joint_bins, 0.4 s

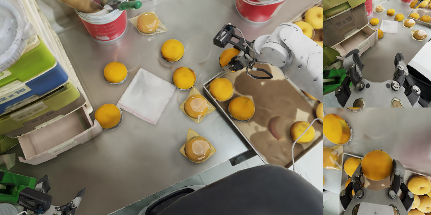R joints -43 -30 43 -80 -25 -15 58, 500 -383 69, 37 20 -91, 48 -88 0, 78. L joints 125 -55 -111 -127 52 -36 -19, 329 247 178, 68 -62 -40, -67 -74 -1, 91. Camera 197 23 1001, 26 -12 -96, -42 -91 0

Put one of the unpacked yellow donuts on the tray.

93 167 136 84 138 130 108 159 128 128 128 128 128 128 128 193
